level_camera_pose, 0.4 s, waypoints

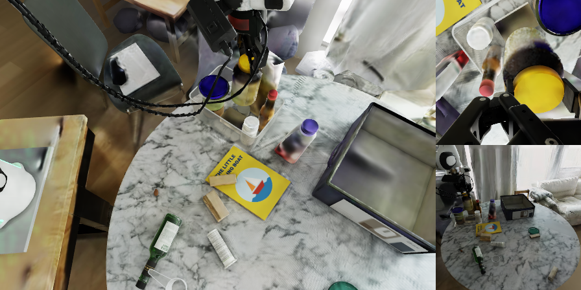R 79 423 440, 14 99 4, -38 2 92, 55. Camera 661, 0 89 45, 100 0 0
R520606360514599504462502592055

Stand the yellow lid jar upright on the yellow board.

R518601359513599505462500592015
